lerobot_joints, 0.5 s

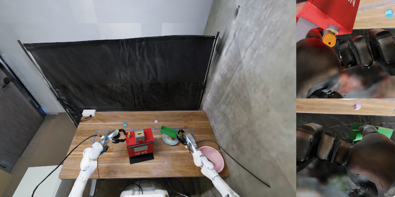R joints -75 -70 -4 -104 -2 7 -26, 575 -320 196, 57 64 -52, -82 40 -40, 17, tips 6 -144 241, 6 -170 241, 13 -140 144, 30 -147 140, 45 -146 122. L joints 60 41 -8 -136 12 23 -44, 511 138 315, 11 -70 -71, 99 15 0, 34, tips -41 137 239, -41 180 239, -17 145 148, 0 151 137, 18 158 128. Camera -85 -9 1340, 71 -4 -71, -5 -100 1
{"right_j1.pos": -75.4, "right_j2.pos": -70.0, "right_j3.pos": -3.5, "right_j4.pos": -104.0, "right_j5.pos": -1.9, "right_j6.pos": 7.4, "right_j7.pos": -25.9, "right_grip.pos": 18, "right_thumb_x.pos": 6.2, "right_thumb_y.pos": -143.8, "right_thumb_z.pos": 240.5, "right_index_x.pos": 5.6, "right_index_y.pos": -170.1, "right_index_z.pos": 240.5, "right_middle_x.pos": 12.8, "right_middle_y.pos": -139.7, "right_middle_z.pos": 144.1, "right_ring_x.pos": 29.6, "right_ring_y.pos": -147.0, "right_ring_z.pos": 139.6, "right_little_x.pos": 45.1, "right_little_y.pos": -146.1, "right_little_z.pos": 122.3, "left_j1.pos": 60.4, "left_j2.pos": 41.3, "left_j3.pos": -7.6, "left_j4.pos": -136.2, "left_j5.pos": 12.4, "left_j6.pos": 22.9, "left_j7.pos": -44.1, "left_grip.pos": 35, "left_thumb_x.pos": -41.1, "left_thumb_y.pos": 136.8, "left_thumb_z.pos": 238.9, "left_index_x.pos": -41.2, "left_index_y.pos": 180.1, "left_index_z.pos": 239.0, "left_middle_x.pos": -16.7, "left_middle_y.pos": 144.8, "left_middle_z.pos": 148.4, "left_ring_x.pos": -0.2, "left_ring_y.pos": 151.2, "left_ring_z.pos": 137.4, "left_little_x.pos": 18.2, "left_little_y.pos": 158.0, "left_little_z.pos": 127.9}

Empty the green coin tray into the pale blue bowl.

{"right_j1.pos": -48.8, "right_j2.pos": -62.9, "right_j3.pos": -15.5, "right_j4.pos": -71.3, "right_j5.pos": -19.4, "right_j6.pos": 46.0, "right_j7.pos": -25.0, "right_grip.pos": 0, "right_thumb_x.pos": 6.2, "right_thumb_y.pos": -143.8, "right_thumb_z.pos": 240.6, "right_index_x.pos": 5.6, "right_index_y.pos": -169.9, "right_index_z.pos": 240.4, "right_middle_x.pos": 12.8, "right_middle_y.pos": -139.7, "right_middle_z.pos": 144.1, "right_ring_x.pos": 29.5, "right_ring_y.pos": -147.0, "right_ring_z.pos": 139.6, "right_little_x.pos": 45.1, "right_little_y.pos": -146.1, "right_little_z.pos": 122.3, "left_j1.pos": 60.4, "left_j2.pos": 41.3, "left_j3.pos": -7.6, "left_j4.pos": -136.2, "left_j5.pos": 12.4, "left_j6.pos": 22.9, "left_j7.pos": -44.1, "left_grip.pos": 34, "left_thumb_x.pos": -41.3, "left_thumb_y.pos": 136.6, "left_thumb_z.pos": 238.9, "left_index_x.pos": -41.3, "left_index_y.pos": 180.3, "left_index_z.pos": 239.1, "left_middle_x.pos": -16.6, "left_middle_y.pos": 144.8, "left_middle_z.pos": 148.4, "left_ring_x.pos": -0.1, "left_ring_y.pos": 151.2, "left_ring_z.pos": 137.5, "left_little_x.pos": 18.1, "left_little_y.pos": 158.1, "left_little_z.pos": 127.8}
